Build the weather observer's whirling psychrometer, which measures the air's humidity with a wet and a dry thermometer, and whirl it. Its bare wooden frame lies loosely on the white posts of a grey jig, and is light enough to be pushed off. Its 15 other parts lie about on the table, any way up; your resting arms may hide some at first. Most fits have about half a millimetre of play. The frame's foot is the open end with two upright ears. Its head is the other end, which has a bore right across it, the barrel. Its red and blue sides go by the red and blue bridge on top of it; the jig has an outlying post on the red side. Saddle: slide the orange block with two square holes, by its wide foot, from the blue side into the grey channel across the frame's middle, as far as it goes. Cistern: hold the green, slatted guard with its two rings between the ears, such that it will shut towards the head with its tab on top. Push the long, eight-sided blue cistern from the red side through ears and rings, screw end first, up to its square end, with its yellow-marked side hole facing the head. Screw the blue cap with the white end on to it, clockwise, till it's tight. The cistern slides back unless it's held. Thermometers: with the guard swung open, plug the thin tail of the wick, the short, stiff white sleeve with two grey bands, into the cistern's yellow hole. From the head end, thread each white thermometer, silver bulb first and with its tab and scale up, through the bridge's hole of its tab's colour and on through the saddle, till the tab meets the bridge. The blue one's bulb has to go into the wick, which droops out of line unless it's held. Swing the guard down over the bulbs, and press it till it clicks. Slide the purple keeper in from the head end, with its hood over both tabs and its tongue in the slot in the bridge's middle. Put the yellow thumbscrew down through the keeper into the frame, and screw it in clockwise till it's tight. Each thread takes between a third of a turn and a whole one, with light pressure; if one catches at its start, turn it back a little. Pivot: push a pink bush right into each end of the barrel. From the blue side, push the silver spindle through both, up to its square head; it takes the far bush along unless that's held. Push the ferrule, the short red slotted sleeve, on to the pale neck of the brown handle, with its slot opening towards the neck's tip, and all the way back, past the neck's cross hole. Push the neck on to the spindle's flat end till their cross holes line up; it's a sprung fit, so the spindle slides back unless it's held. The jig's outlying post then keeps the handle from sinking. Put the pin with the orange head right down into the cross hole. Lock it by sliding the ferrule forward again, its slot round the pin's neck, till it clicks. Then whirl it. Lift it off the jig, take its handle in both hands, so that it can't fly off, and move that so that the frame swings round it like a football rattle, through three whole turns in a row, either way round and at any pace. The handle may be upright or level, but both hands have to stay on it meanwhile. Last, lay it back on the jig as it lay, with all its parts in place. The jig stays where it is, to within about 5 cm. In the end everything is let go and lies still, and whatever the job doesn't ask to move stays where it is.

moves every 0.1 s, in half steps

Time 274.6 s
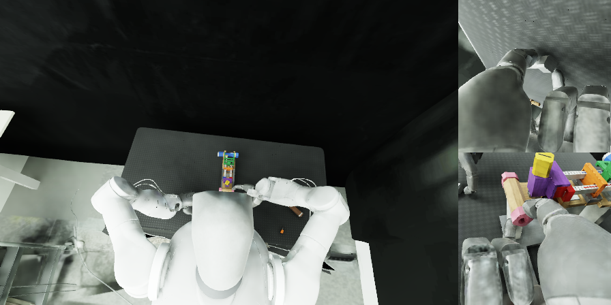C565 R511789325405516526503421561019e591694288 L471810305539589475551502586031e404698294

L500502500e489506489
L496502498
hold
hold
L500502500498498499490
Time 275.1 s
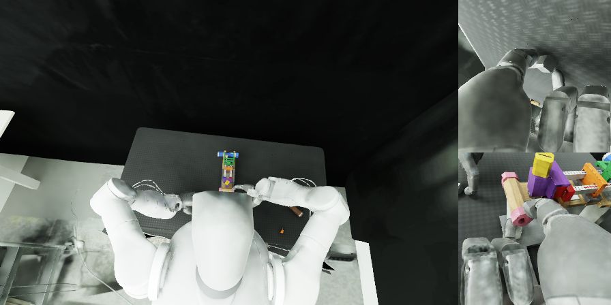C565 R511789325405516526503421561019e591694288 L471810305539589475551502586028e403699293

L503504499498498499490
L503504499
L503502499
L503502499
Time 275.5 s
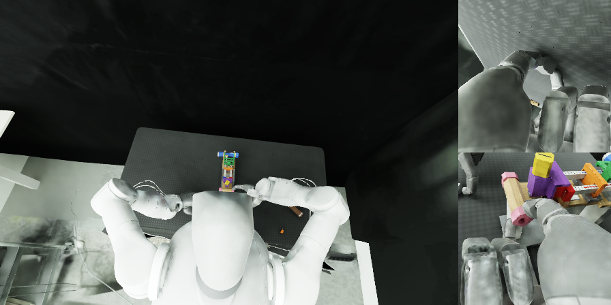C565 R511789325405516526503421561019e591694288 L471811305539588474551503586020e403700293

L502502501500500500480e492506492
L502500501500500500480e491506492
L498500499500498500488
L498502499500498500488
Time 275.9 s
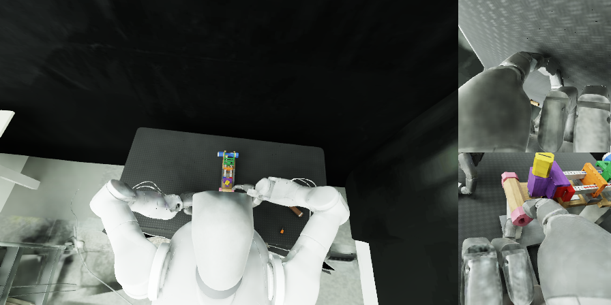C565 R511789325405516526503421561019e591694288 L471811305539588475550503586015e402700292

L500500500500500500488
hold
hold
hold
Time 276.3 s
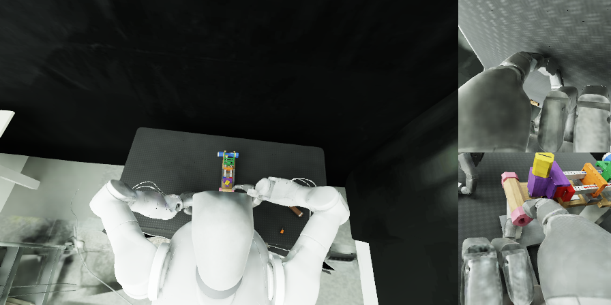C565 R511789325405516526503421561019e591694288 L471811305539588475550503586015e401700292

hold
L500480500
L500460500
L491448522500488500490
L484442539501476498490
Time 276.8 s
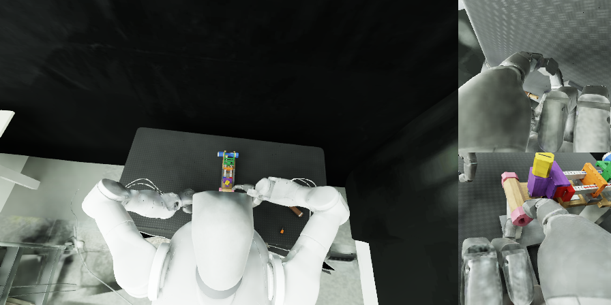C565 R511789325405516526503421561019e591694288 L470802307541588476546503589015e397694290

L476444557502464496490
L470448570500458496490
L467450573499456497490
L467450573501454498490
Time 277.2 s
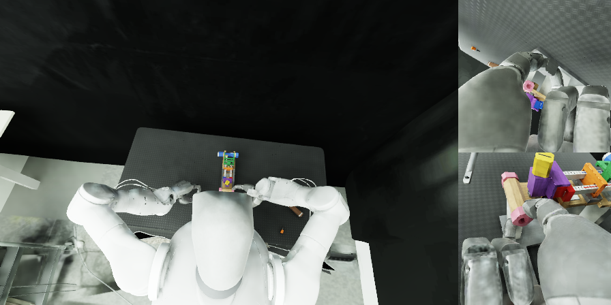C565 R511789325405516526503421561019e591694288 L464791321548587490516502599015e391688285

L480468557502464496490
L491486542502474496490
L502504520500486500490
L511514505
